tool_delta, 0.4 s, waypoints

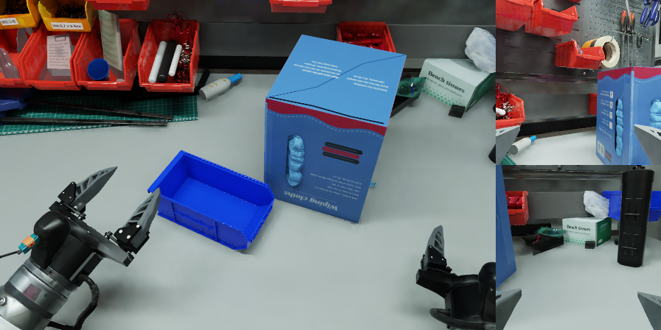R 328 559 347, 24 9 97, 97 3 -25, 76. L -159 488 394, 55 -21 81, 82 -4 -57, 76. Camera 647, 0 75 66, 100 0 0

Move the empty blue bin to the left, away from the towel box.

L493496505502486500500
